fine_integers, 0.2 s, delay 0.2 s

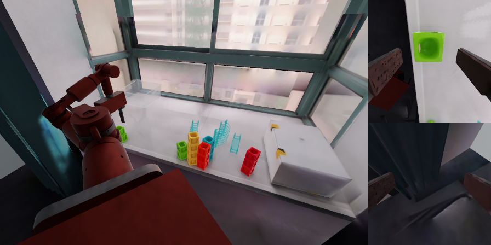R 613 -405 -99, 76 1 -65, 1 -100 0, 94. L 121 834 117, 1 0 -100, 79 61 1, 70. Base. Head 58 33. Camera 78 45 589, 43 71 -55, 86 -52 0
61288,-40459,-9915,-28521,-158,-13129,9400,12062,83365,11652,13840,28120,58,7021,0,0,0,10181,5729

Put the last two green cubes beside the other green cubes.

61289,-40468,-9910,-28523,-161,-13131,9400,12375,83298,11925,13979,28097,142,7050,0,0,2,10166,5730
